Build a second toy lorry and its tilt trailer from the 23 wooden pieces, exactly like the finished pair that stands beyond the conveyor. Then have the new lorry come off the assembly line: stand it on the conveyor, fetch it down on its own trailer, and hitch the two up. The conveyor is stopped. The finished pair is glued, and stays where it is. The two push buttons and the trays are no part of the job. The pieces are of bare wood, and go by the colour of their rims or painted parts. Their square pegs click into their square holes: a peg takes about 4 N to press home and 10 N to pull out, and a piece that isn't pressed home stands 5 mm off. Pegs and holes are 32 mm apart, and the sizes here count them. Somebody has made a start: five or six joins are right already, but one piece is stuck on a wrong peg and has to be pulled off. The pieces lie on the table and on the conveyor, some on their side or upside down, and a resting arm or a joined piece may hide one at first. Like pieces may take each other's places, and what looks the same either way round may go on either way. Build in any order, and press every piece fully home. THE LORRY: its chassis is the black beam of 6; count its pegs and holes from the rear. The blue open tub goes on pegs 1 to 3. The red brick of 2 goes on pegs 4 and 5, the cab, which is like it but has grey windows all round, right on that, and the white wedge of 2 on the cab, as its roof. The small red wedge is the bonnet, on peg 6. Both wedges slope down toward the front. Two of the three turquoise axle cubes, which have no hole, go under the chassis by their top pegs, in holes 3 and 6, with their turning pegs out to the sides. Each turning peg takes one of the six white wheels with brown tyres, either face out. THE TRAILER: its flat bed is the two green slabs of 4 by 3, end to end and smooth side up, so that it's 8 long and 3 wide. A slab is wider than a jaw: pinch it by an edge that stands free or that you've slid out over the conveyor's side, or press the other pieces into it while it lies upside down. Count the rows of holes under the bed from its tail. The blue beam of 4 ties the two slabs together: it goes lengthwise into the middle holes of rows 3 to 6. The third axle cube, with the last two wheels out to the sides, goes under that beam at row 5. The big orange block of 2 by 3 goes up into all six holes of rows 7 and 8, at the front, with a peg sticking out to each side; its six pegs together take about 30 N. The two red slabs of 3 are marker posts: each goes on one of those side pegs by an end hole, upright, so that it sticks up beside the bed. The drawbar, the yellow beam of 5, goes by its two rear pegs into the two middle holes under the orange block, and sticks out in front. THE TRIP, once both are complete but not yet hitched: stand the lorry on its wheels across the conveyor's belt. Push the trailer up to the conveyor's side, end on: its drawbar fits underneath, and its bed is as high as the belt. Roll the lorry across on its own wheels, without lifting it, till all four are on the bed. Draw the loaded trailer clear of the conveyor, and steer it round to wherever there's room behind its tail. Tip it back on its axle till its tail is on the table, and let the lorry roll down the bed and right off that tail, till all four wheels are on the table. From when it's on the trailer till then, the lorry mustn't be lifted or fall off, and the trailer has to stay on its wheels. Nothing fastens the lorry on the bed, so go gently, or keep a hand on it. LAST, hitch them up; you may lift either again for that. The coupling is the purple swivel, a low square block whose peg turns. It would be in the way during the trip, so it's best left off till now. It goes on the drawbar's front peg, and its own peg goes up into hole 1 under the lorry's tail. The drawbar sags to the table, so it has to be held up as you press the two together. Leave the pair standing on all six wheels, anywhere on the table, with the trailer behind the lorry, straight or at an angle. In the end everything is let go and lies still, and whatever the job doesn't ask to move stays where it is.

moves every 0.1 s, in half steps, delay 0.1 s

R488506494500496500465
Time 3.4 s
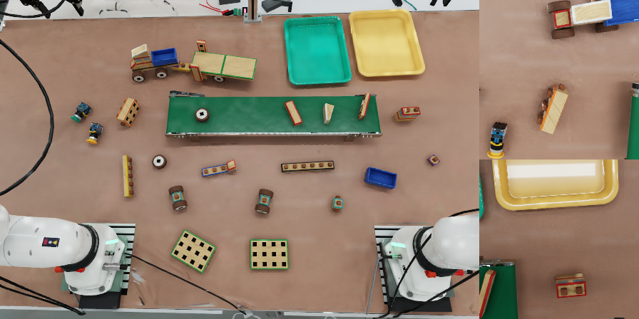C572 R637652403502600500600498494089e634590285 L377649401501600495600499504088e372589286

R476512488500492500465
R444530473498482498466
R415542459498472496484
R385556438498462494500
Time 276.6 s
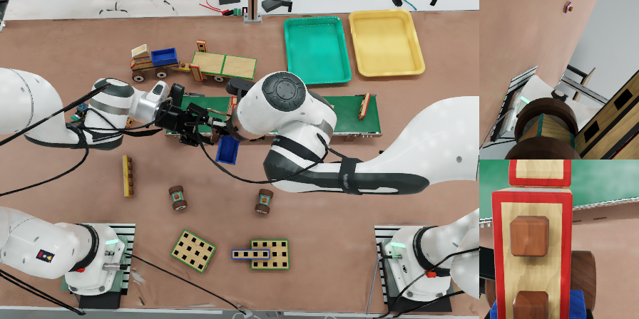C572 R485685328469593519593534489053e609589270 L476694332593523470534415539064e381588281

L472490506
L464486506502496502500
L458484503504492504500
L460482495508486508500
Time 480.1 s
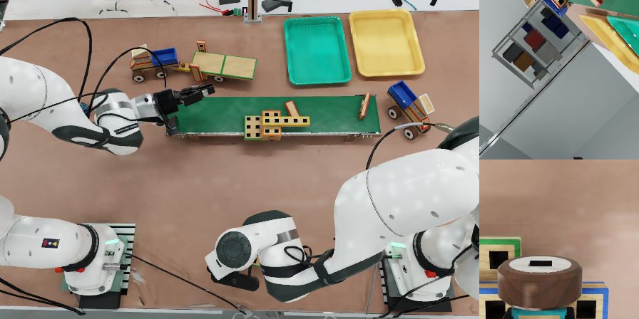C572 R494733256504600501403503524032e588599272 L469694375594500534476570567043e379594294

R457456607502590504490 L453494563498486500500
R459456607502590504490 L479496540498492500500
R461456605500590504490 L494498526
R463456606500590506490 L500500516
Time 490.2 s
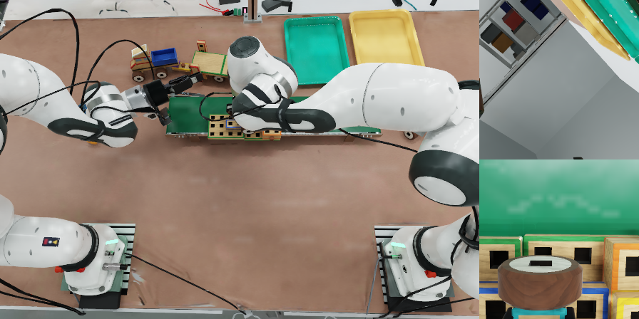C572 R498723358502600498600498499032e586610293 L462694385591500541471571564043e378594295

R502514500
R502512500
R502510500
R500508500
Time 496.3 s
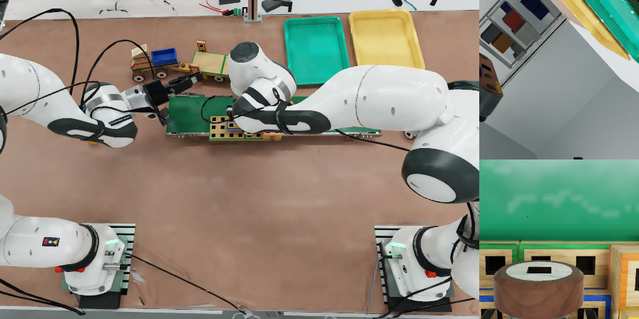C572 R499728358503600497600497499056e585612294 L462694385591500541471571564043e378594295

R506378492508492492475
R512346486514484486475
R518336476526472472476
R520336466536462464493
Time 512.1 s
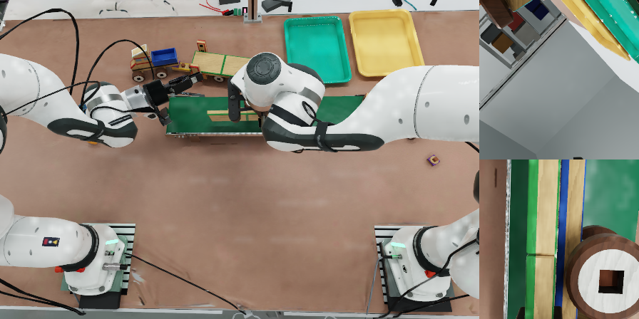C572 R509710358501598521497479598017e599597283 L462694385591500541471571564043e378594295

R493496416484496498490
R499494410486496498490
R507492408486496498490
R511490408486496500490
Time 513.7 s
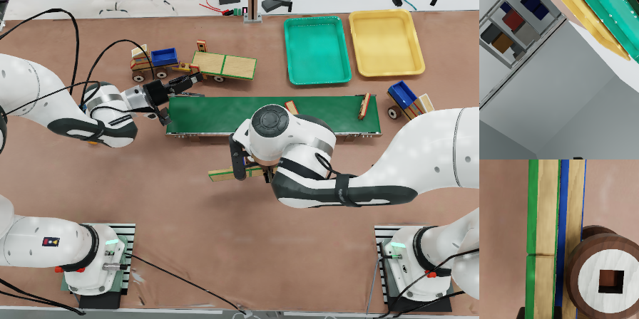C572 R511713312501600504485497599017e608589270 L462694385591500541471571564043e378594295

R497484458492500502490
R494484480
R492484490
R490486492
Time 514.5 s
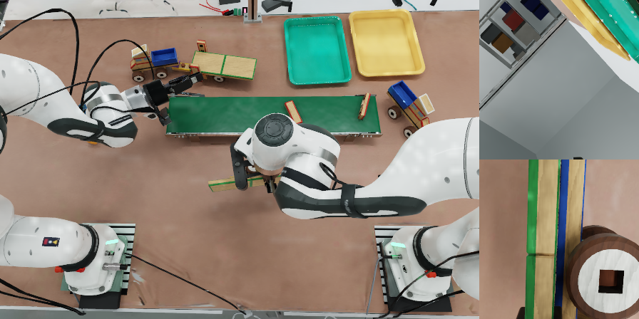C572 R511712305499600500484500599017e610588268 L462694385591500541471571564043e378594295

R498494498
hold
hold
hold
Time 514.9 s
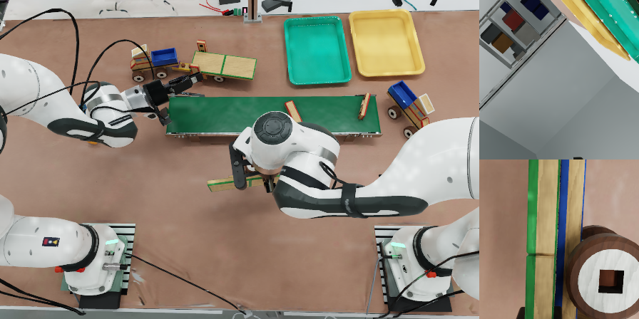C572 R511710305500600500484500599017e610588267 L462694385591500541471571564043e378594295

hold
hold
hold
R498504500
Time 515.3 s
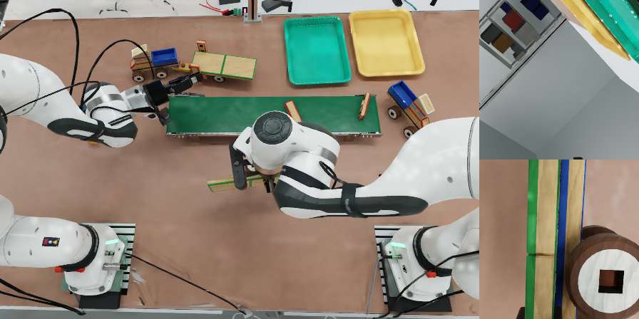C572 R511710305500600500484500599017e610588267 L462694385591500541471571564043e378594295

R498504500
R498504500
R498504500
R500504476500498498490
R501506452498496498490
R503506432498494498490
R507506420
R513506416498496498490
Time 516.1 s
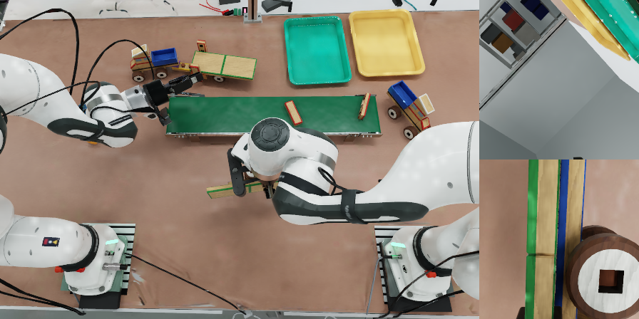C572 R510711299501600498482502598017e610588267 L462694385591500541471571564043e378594295

R517504416498498498490
R521498418500498498490
R523494420
R523492420502500500490
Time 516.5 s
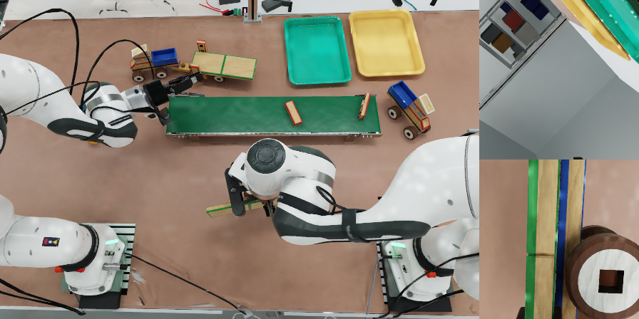C572 R510713287502600495477505597017e609588265 L462694385591500541471571564043e378594295

R525492418500500500490
R525494420500500500490
R525494422502500500490
R525496422502500500490
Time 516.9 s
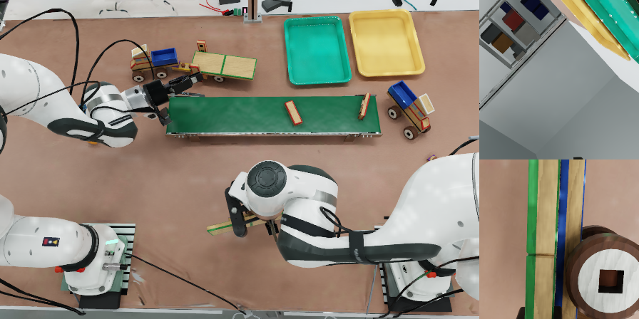C572 R511713275503600494474507596017e611587262 L462694385591500541471571564043e378594295

R523496422502500500490
R523494422502500500490
R523494424502500500490
R521496428498500500490
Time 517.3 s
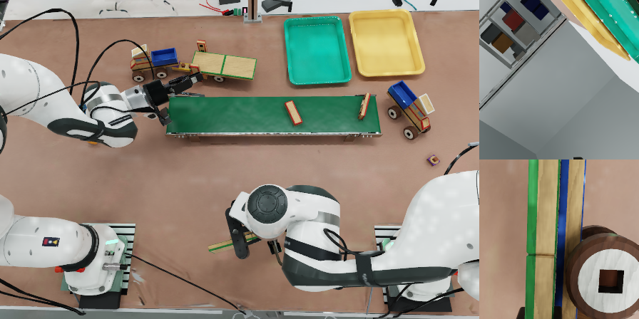C572 R512714263505600492471509595017e611587259 L462694385591500541471571564043e378594295

R521498434496500498490
R519508456488502496490
R516518474478502494490
R508534504464502490490
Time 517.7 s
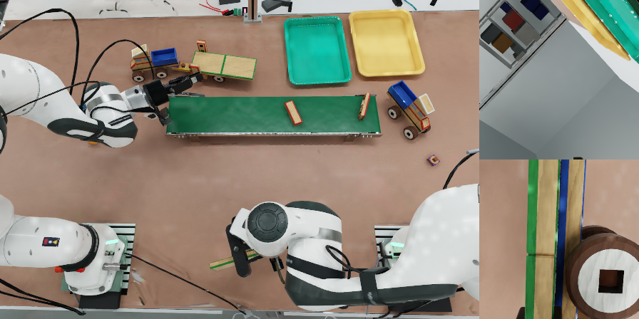C572 R513714252507599486470516594017e611587259 L462694385591500541471571564043e378594295

R502550526454500487490
R491564546446502483490
R481570552440502483490
R473574550438502481490
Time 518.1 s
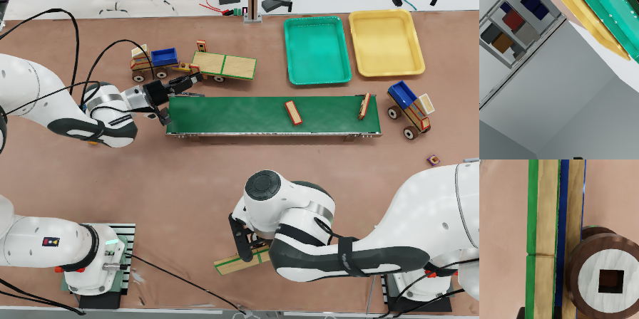C572 R516718255512593466471536589017e606589264 L462694385591500541471571564043e378594295

R469574544438502481490
R472568534446502483490
R474562526454500485490
R480550514468500488490
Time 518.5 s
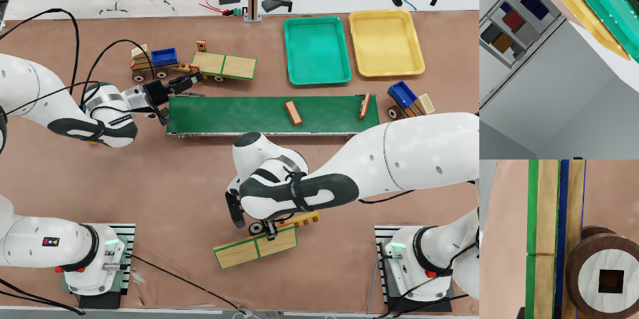C572 R514728263518578440475562574017e592599278 L462694385591500541471571564043e378594295

R486538504478500492490
R492524498484500492490
R498516496486500492490
R500510504480500492490
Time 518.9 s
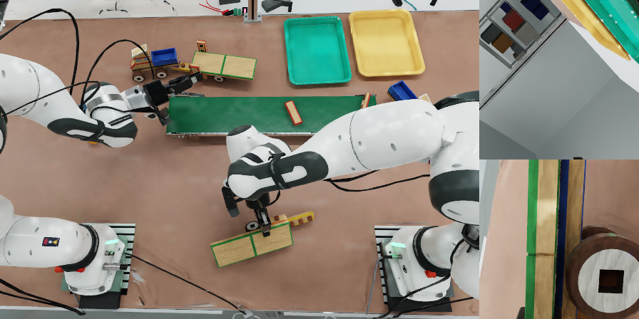C572 R511733265520570431477571566017e585608287 L462694385591500541471571564043e378594295

R500510510476500490490
R500512518470502490490
R498516522468502488490
R496520522466502488490
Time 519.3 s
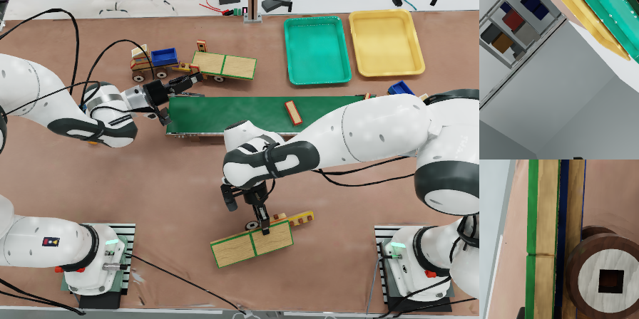C572 R511732267522562425478578558017e582612291 L462694385591500541471571564043e378594295

R496522520466502486490
R494524516464500486490
R494524514464500486490
R492524514464500486490
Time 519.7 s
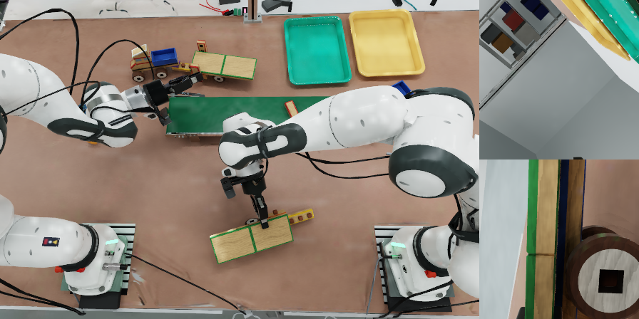C572 R510733271524549416482587545017e579622299 L462694385591500541471571564043e378594295

R492524514466500486490
R494522512468500488490
R494522510470500488490
R496518504476500490490
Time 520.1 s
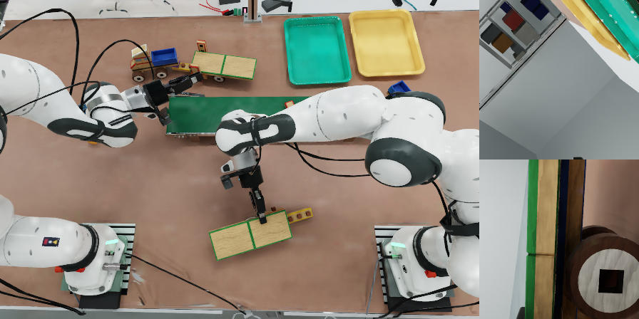C572 R509735274526534410485594531017e576634305 L462694385591500541471571564043e378594295

R498514498480500490490
R500510492488500492490
R502506488492498492490
R504504486494498492490
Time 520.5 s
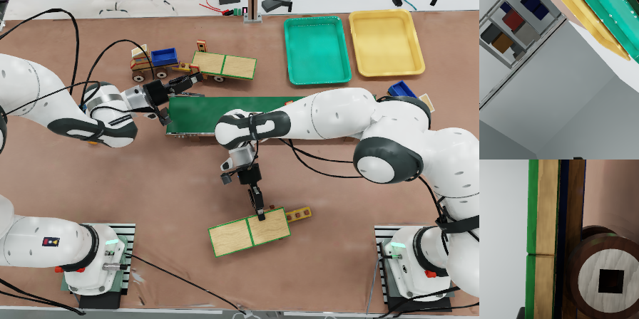C572 R508737276526527407486596524017e574642308 L462694385591500541471571564043e378594295

R506504486496498492490
R508506486496500492490
R506508490498500492490
R504506494500500494490
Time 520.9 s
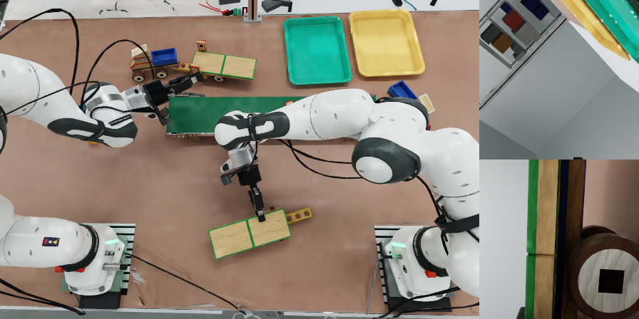C572 R508737275527525407487597522017e574644308 L462694385591500541471571564043e378594295

hold
hold
hold
hold
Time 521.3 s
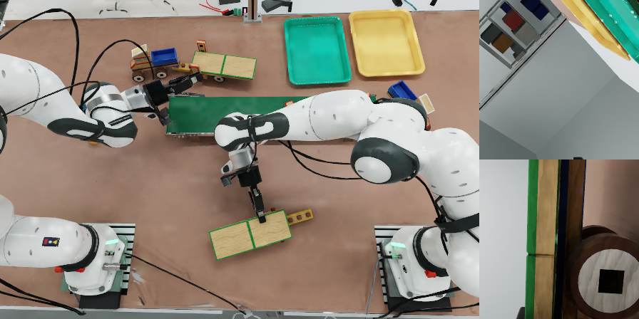C572 R509737274527524407489597521017e574644308 L462694385591500541471571564043e378594295

hold
R500502502502500500540
R500502502502500500540
R500502502502500500540
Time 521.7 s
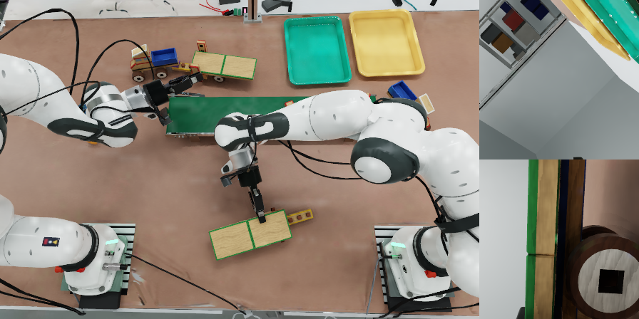C572 R509737274527524407490597522023e574644308 L462694385591500541471571564043e378594295

R500502500500500500536
R502504498500500500523
R504504498500500500509
R504504498
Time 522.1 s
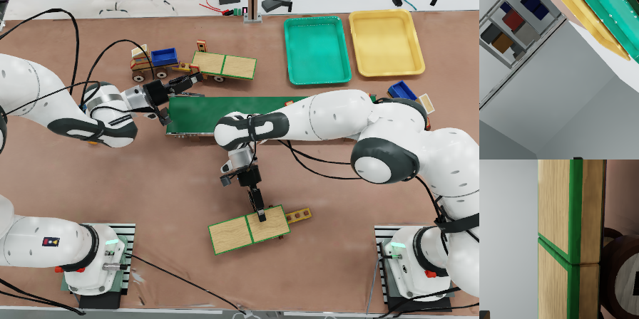C572 R508737275527524407489597522064e574644308 L462694385591500541471571564043e378594295

R502504498
R504504498
R502504498
R502504498
R502504498
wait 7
R500502504
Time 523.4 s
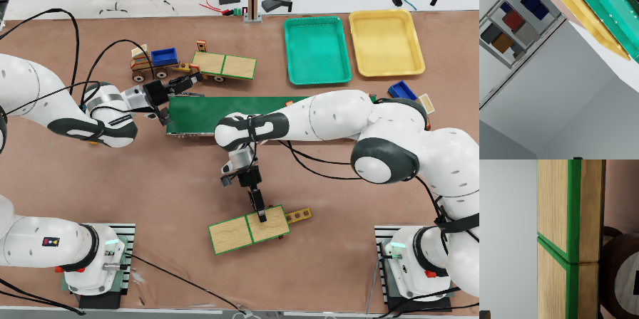C572 R509737274527524407490597522064e574645308 L462694385591500541471571564043e378594295

R498500508
R496500518
R494500528
R489498542
R487496552
R487486560
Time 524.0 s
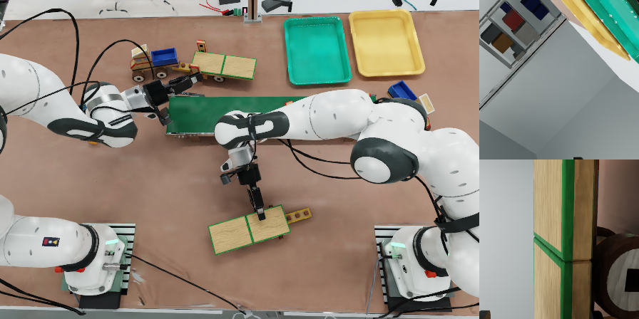C572 R508737277526525407489597523064e574645308 L462694385591500541471571564043e378594295

R487476564
R503466576506492500474
R519458586514486502474
R553460605530474508476
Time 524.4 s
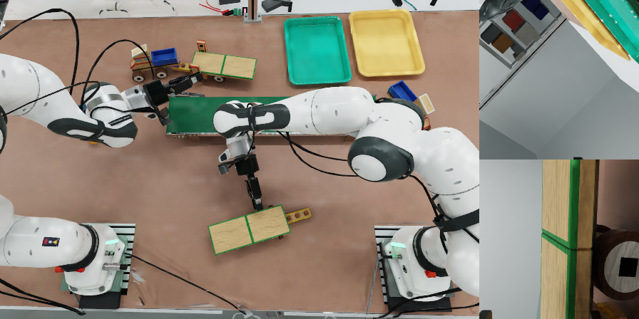C572 R506734285526526407488597523054e574647310 L462694385591500541471571564043e378594295

R580460619542466515493
R608458629552456521500
R630454636560450523500
R642454636564448525500
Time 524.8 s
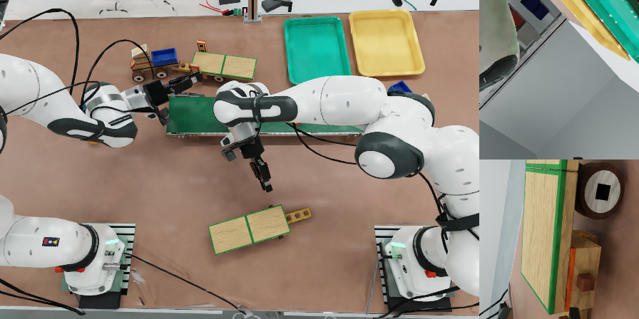C572 R516732302537545419476589539038e577640309 L462694385591500541471571564043e378594295

R652456630566446527500
R660458626566446527500
R666458622564446525500
R670460620564446525500
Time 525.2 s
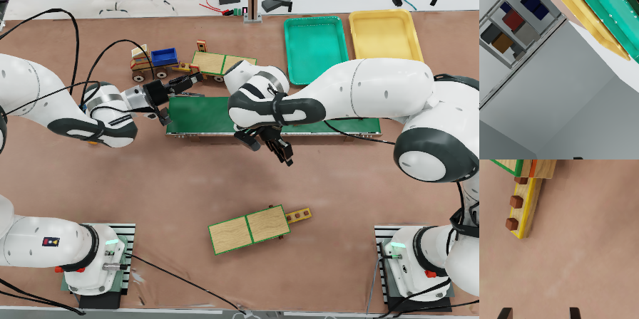C572 R532728325545574451452567556038e587618302 L462694385591500541471571564043e378594295

R668460620564446525500
R666460620564446525500
R664458618564446525500
R660458616564446525500
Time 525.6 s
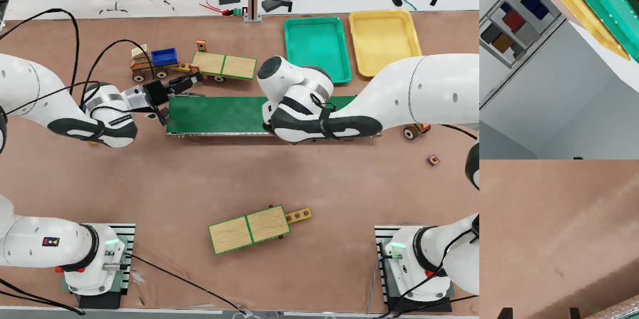C572 R556725349541591496426536558038e605597288 L462694385591500541471571564043e378594295

R656456614564446527500
R643458602558450525500
R629460590552456523500
R595464563540468517500
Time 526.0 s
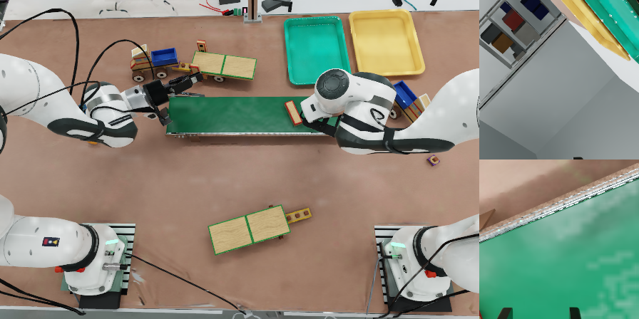C572 R574721366527592530411511545038e618589277 L462694385591500541471571564043e378594295

R565470543528478512500
R532474524518488506500
R512476514512494502500
R502478510508498500500
